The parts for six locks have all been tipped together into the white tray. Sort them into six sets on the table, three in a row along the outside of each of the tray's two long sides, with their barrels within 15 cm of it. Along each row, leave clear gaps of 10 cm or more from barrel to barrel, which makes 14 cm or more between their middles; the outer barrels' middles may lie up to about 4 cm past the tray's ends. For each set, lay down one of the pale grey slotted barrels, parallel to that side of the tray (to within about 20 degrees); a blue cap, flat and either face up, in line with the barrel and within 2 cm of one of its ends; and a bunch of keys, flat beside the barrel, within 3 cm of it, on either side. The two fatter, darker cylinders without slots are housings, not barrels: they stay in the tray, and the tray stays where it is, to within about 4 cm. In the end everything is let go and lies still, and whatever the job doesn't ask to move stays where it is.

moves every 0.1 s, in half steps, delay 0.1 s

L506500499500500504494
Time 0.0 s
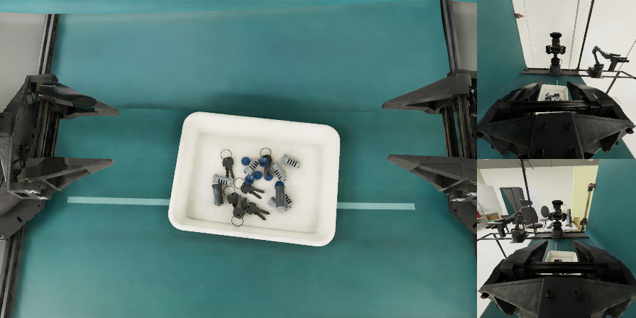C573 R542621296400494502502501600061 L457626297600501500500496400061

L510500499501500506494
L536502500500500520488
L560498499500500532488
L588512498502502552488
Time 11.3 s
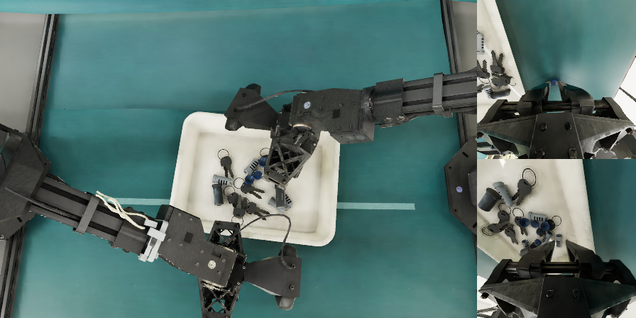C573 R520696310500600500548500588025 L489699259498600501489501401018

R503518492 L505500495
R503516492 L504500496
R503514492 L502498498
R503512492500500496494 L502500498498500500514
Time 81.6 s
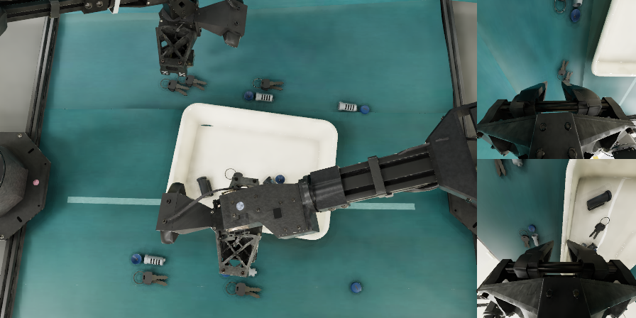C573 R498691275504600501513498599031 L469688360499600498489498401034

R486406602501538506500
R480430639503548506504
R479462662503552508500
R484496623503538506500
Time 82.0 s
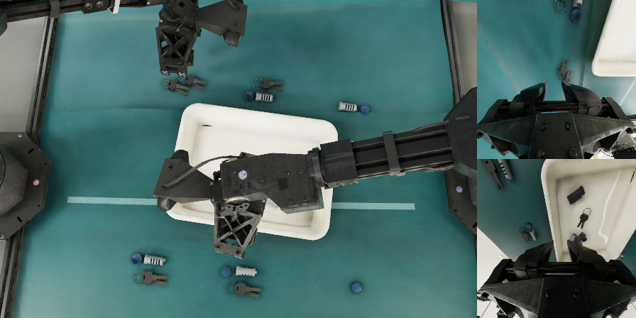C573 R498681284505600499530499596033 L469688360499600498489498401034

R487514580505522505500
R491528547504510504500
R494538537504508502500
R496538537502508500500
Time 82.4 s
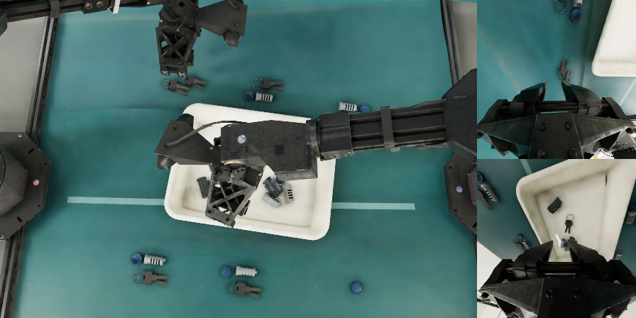C573 R497682293502600499539500592035 L469688360499600498489498401034

R498536538502508500500
R498524538504506500500
R498518538504506500500
R498514536504506498500
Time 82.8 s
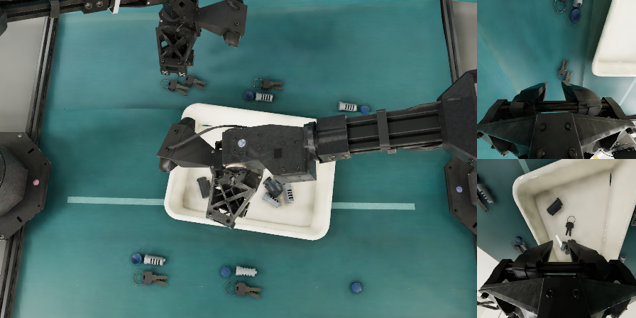C573 R497686293501600499539500592035 L469688360499600498489498401034

R498514536504506498500
R498512536504506498500
R498510536504506500500
R496506535502506500500
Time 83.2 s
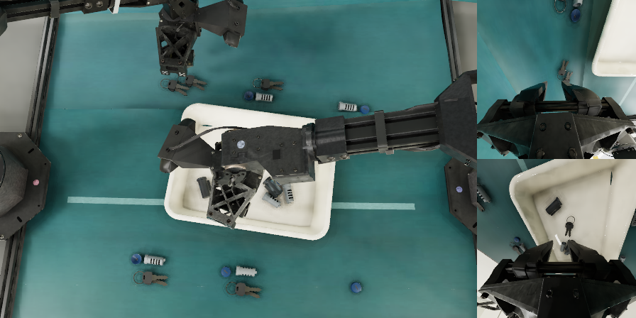C573 R497687293502600500539499592035 L469688360499600498489498401034

R497502525
R497500512
R496498504
R496498498
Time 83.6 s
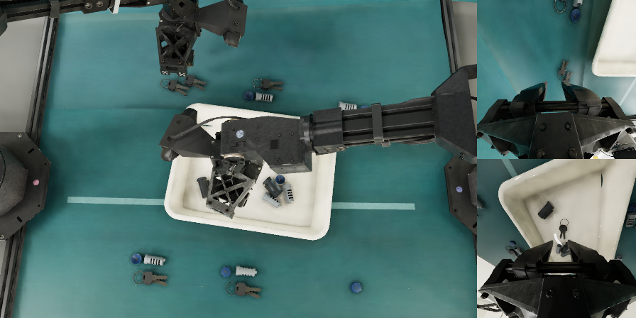C573 R497688297503600501542498591035 L469688360499600498489498401034

R498498498
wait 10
R495504507500504502500 L495500495
R492508515500508502500 L493500491500502500500
R488516521500510500500 L484502482502506500500
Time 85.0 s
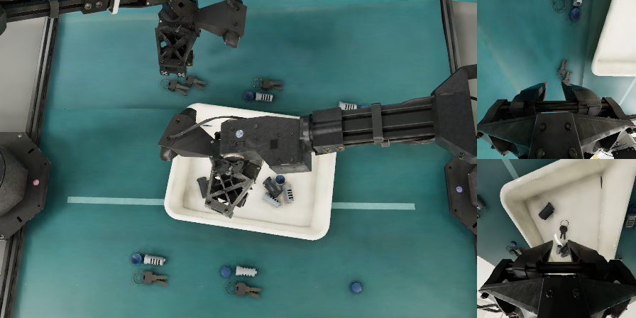C573 R496688297502600501543499590035 L468688359499600498489498401034

R487524528500512500500 L477502473502510500500
R493534523500510500500 L474504465500514500500
R498544514500506500500 L474506463500516500500
R501544506 L476514469500512500500
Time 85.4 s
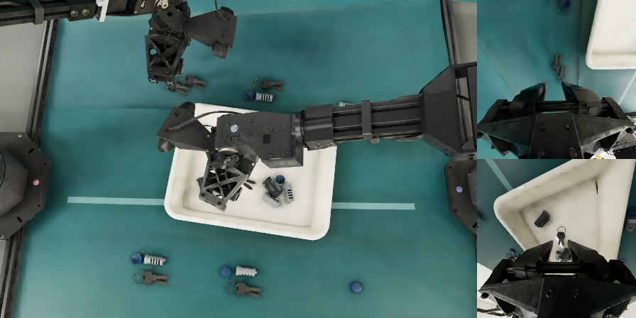C573 R494692301501600501547499588035 L464688355499600499484499401034

R506544503 L481524474500510500500
R510538503 L490538483500506500500
R512530503 L497546490
R510520503 L499550494
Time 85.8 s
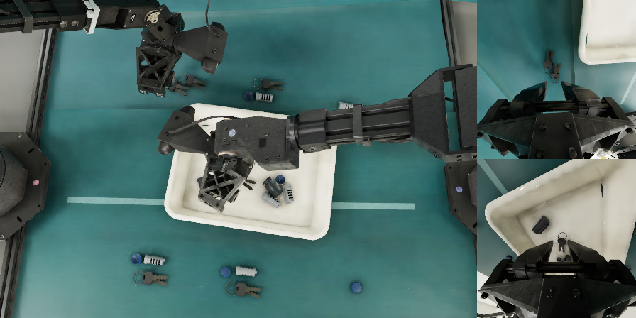C573 R493697301500600501547499588035 L461691352500600500480499402034

R510514503 L497554494
R512512503 L497546492
R512512503 L497536494
R512512503 L497528492496504504500
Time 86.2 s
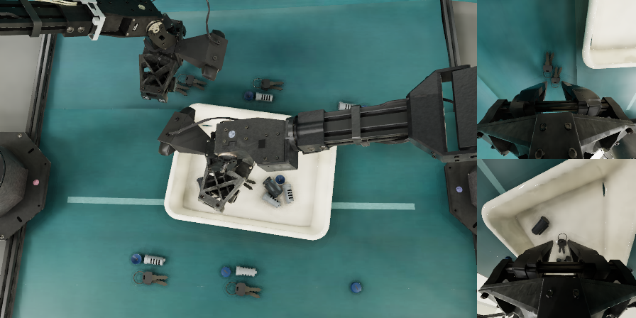C573 R493698301500600501547499588035 L461696352501600500480500402034

R508508501 L497522494
R504504502500502498494 L497520492496502504494
R502502502500502498494 L497518492496502504494
R502502500500500498488 L497516494498502504488
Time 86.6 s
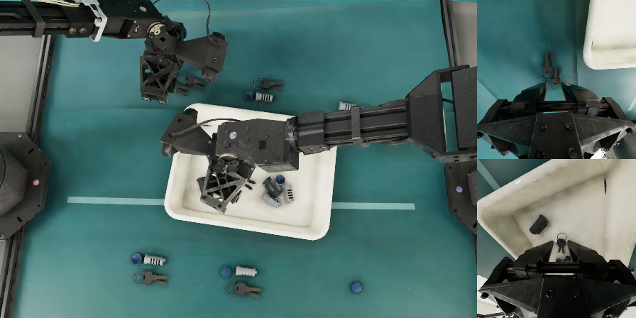C573 R494699301501600501548499588031 L461698352500600500479500402031

R502500500500500500488 L497516494498502504488
R500500500500500500488 L500512496498502502488
R498498500500500500488 L500508498498500500489
R500500500500500500494 L498508498498500500494
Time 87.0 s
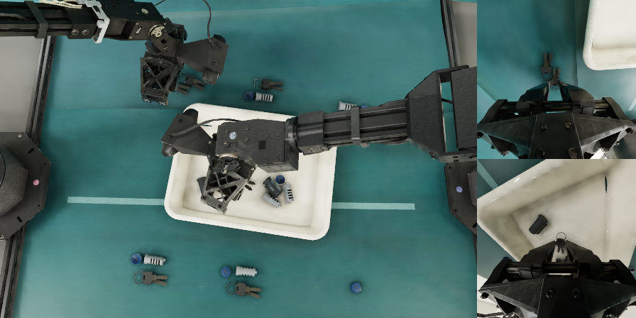C573 R494699301502600500548499588022 L461699351499600500479499402020

R500500500500500500494 L498506498498500500494
R500474500500500500494 L500486498498500502494
R500450500500500500504 L500464498498500502504
R510412481500496502500 L504428496
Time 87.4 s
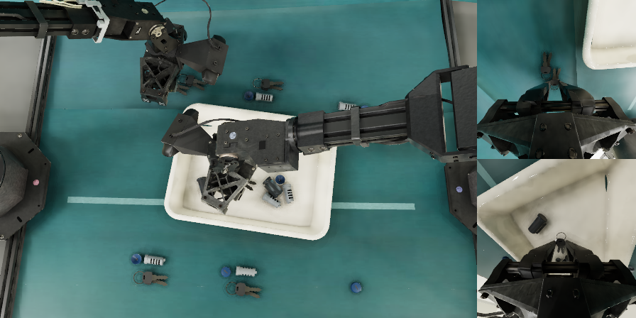C573 R496699301504600500548498588022 L460698351498600498478498402020

R516378462501494506500 L516392496
R541392421501486508500 L552380466505506493500
R567426383501480506500 L583390436503510494500
R586462359500474504500 L612426404503518494500
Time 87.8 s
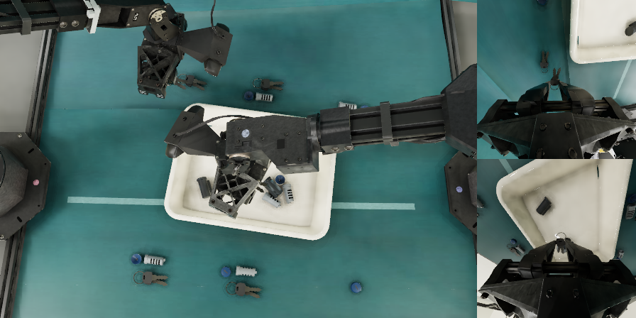C573 R501685294504600501545498589022 L464685347496600498477497403020

R594478354500474504500 L624456391503520494500
R596486358498474504500 L626480387502518496500
R596488358498474504500 L624488387500518498500
R593490364498476504500 L604494407500514498500
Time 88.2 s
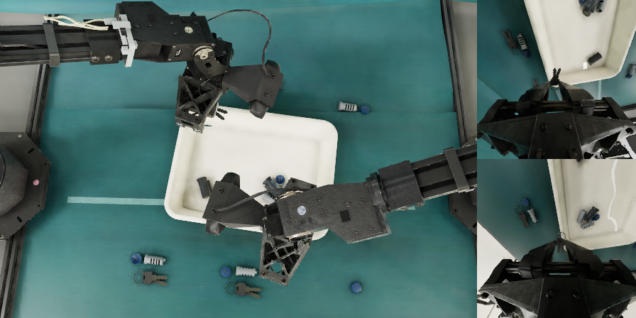C573 R517682269503600501531498595022 L484679328497600499466498406020

R593490364498476504500 L588498425502512496500
R572496395498480502500 L552510462502506496500
R554502425498486502500 L527518487
R528518463500492500500 L513524505
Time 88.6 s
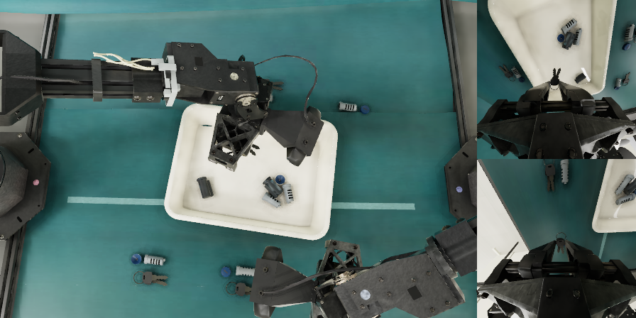C573 R533682247502600502518498598022 L497682315497600499458498409020

R510526485 L509526505
R505536493 L505522505
R504546498 L502516504
R504540496 L500506504
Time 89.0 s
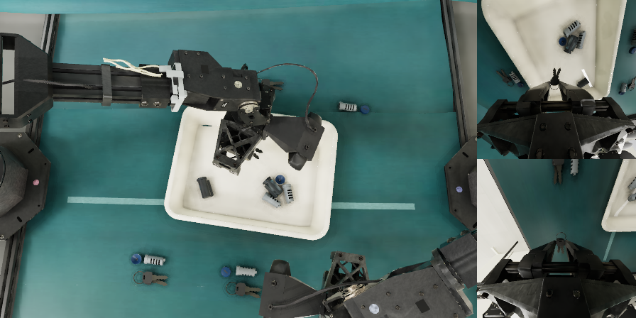C573 R534687246501600501517499599022 L498687315498600499458499409020

R505532495 L500500504
R506520497 L501496506
R506512497 L500496504
R506508497 L500494504
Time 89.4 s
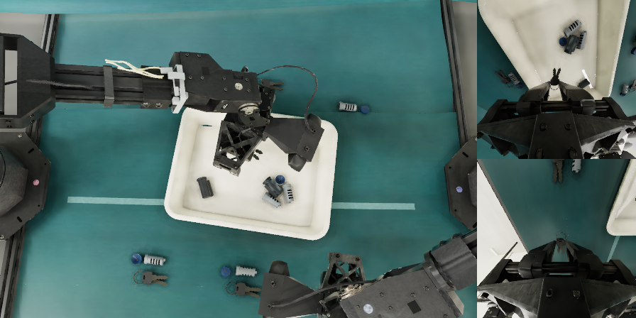C573 R534690246501600501517499599022 L498687315498600499458499409020

R505508495 L501494506
R505508495 L500494504
R505506495 L500494504
R504504498 L500494504
R504504498 L500494504
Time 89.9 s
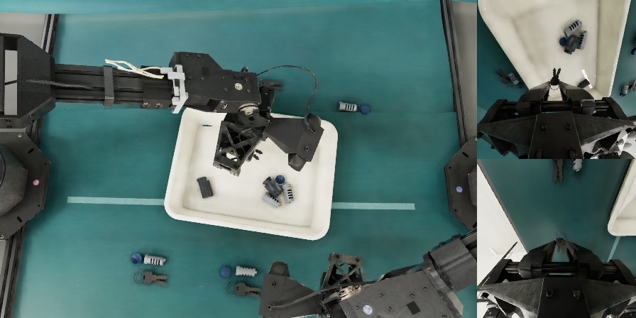C573 R534690245501600501516499599022 L498688315498600499459499409020

L500494504
L500494502
L500496500
L500496498
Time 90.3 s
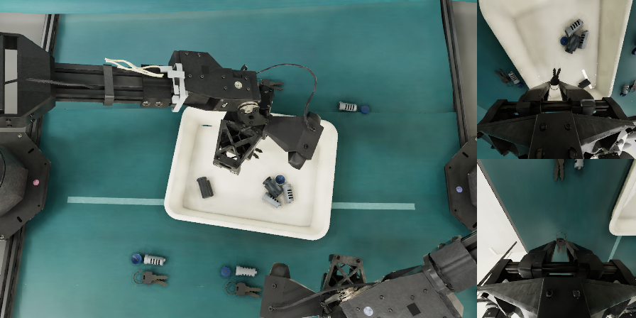C573 R534691245501600501516498599022 L498687315498600499459499409020

L502494500
L502494500
L502496500
L502496500
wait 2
R500510500 L500512498
R500522500500498502500 L500526498
R502532500 L498542500
R504538500500496500500 L496554498
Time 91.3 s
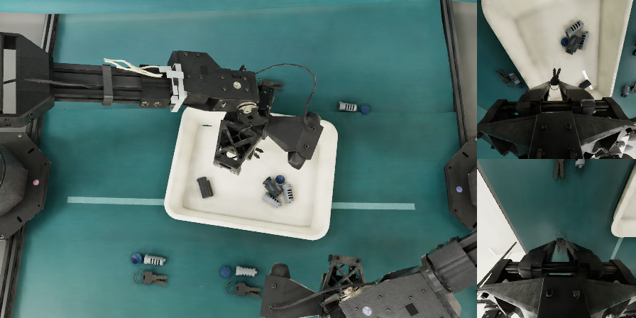C573 R534693245501600501516498599022 L498688315500600500459500409020

R502530500 L494560499
R502524500 L492562497499500506500
R500512500 L492552499499500506500
R500506500 L492542499499500506500
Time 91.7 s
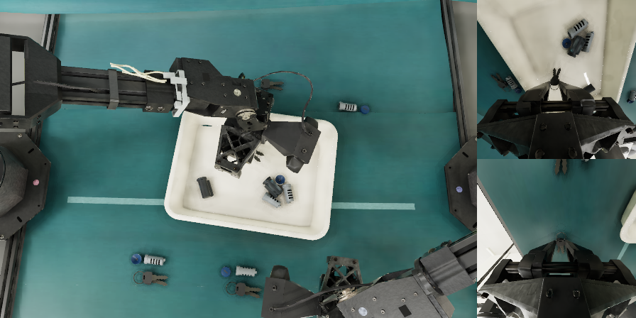C573 R535698245501600501515498599022 L499694316501600500459500409020

L492534497499500506500
L492528499
L492526497
L492526499
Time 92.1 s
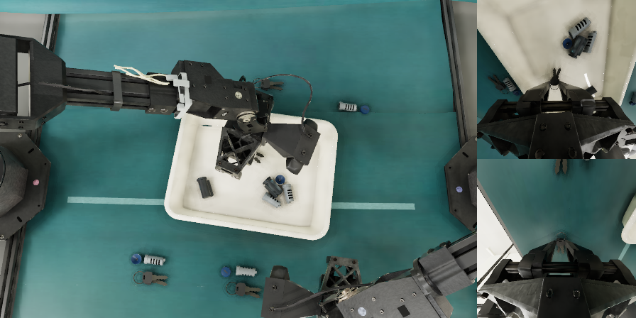C573 R535698245501600501514498599022 L499695316501600500459500409020

R500502502500500500514 L492524499499500506514
R500500500500500500508 L492524499499500506508
L494516499
L496510500
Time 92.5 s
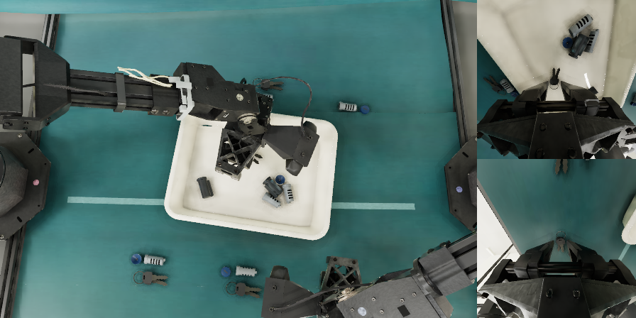C573 R535699245501600501514499599031 L498697315499600500459499409029

L496506498
L498504500
hold
R500492500 L500478498500498500500
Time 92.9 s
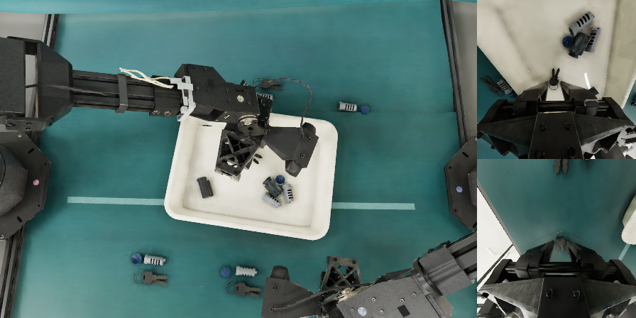C573 R535699245501600501514498599030 L498698315498600499459499409028

R500484500 L502456500500496500500
R498462498 L514420482502470498500
R494442497 L531384468503444494500
R489426495497500506500 L544380447503420492520
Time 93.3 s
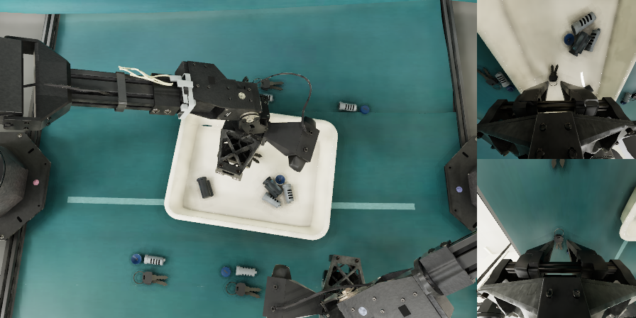C573 R537696246504600503514496599030 L497691314494600499479498402028

R487422491497500506500 L550392432503406492520
R485434494497500506500 L550426428503400492511
R487446493497500506500 L550454426503398494500
R487464495497500506500 L548482428502398496500
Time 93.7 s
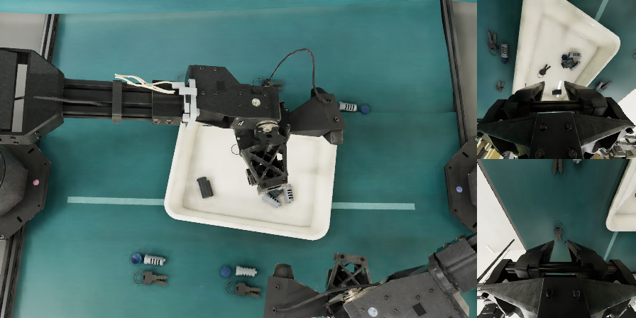C573 R536688246504600503514496599030 L504679304497600500535501406047

R487472493497500506500 L546490428502400498500
R487478493497500506500 L538496443502424496500
R487478493497500506500 L529500456500448496500
R487478493497500506500 L518510478500474496500
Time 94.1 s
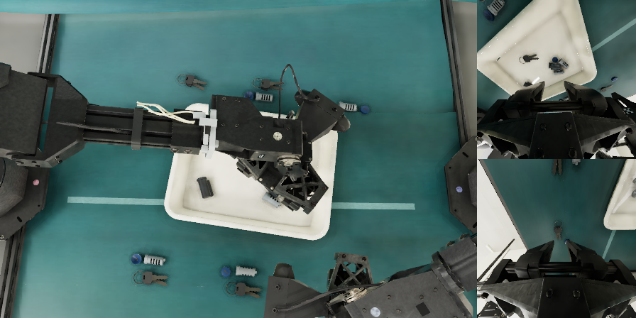C573 R537687246504600503514496599030 L510680293497600500581502441047

R487478493497500506500 L511520491502490496500
R491484495497500506500 L509526495
R494492499 L504534496
R496496498 L502528496
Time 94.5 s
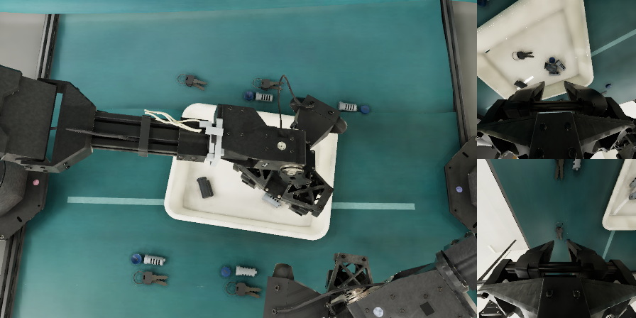C573 R535684245502600502514498599030 L512684292498600499586501449047

L502518496
L502508496
L502502496
L500500496
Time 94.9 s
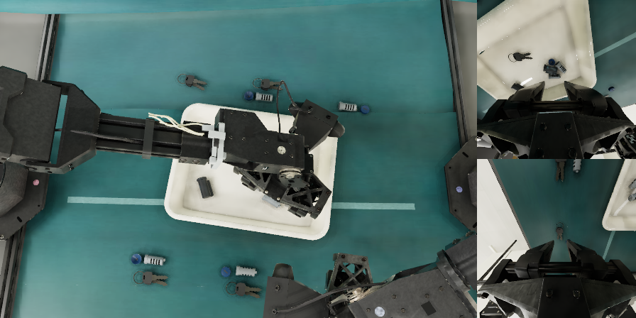C573 R535684245501600501514499599030 L512687292498600499586501449047

L502500496
L502498496
L502498496
L502496496
hold
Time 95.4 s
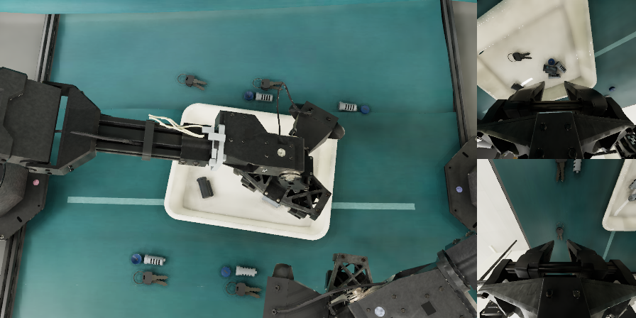C573 R535684245501600501514499599030 L512687291498600500586501448047

hold
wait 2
L498512500
L498528498498502500500
L494542497
